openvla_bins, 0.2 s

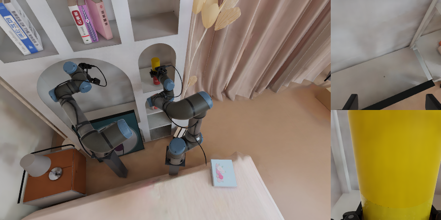R -85 -351 1416, -37 -58 73, 92 -32 22, 70. L -560 -207 1277, 3 13 99, 100 6 -4, 88. Camera 2142, 0 -57 -82

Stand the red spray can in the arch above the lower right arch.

125 123 136 128 128 130 85 128 128 128 128 128 128 255
